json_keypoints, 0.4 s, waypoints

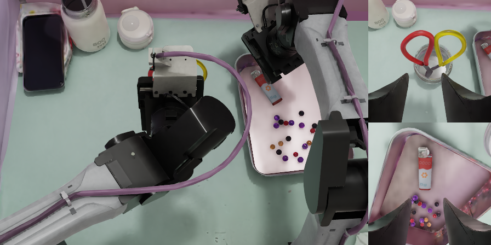R 379 -173 90, 19 15 -97, 59 -80 -1, 43. L 282 21 195, 87 6 -48, 6 -100 -2, 44. Camera -1 -12 954, 30 1 -95, 4 -100 0
{"right": {"points": [356.1, -190.7, 206.6, 359.9, -147.9, 90.3, 397.2, -198.4, 89.9]}, "left": {"points": [177.4, 13.0, 253.5, 284.1, -11.5, 194.8, 280.2, 52.5, 196.1]}}

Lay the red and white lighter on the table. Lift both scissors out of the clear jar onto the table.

{"right": {"points": [361.1, -185.2, 207.0, 365.2, -140.5, 91.4, 403.8, -189.6, 90.7]}, "left": {"points": [176.9, -1.1, 243.0, 287.6, -21.9, 190.8, 281.6, 41.5, 191.6]}}
